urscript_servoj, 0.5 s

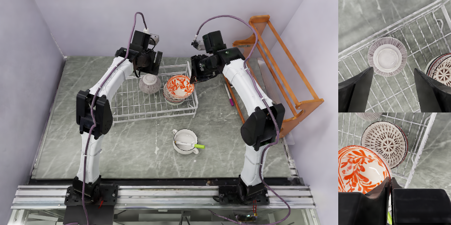R joints 20 114 116 -58 -15 6, 426 -95 229, 42 43 -80, 38 -88 -27, 4. L joints -21 127 122 -41 2 -2, 525 87 183, 63 -30 -72, -37 -93 6, 67. Camera -181 36 967, 52 -4 -85, -1 -100 4
servoj([0.3566, 1.9844, 2.0213, -1.0114, -0.2617, 0.1074]) # right
rq_move(245) # right
servoj([-0.3734, 2.2171, 2.1247, -0.7226, 0.0312, -0.0344]) # left
rq_move(67) # left

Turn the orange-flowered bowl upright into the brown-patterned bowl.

servoj([0.3586, 1.9812, 2.0504, -1.0368, -0.2631, 0.0891]) # right
rq_move(255) # right
servoj([-0.3698, 2.2464, 2.1503, -0.7565, -0.0128, 0.0050]) # left
rq_move(68) # left
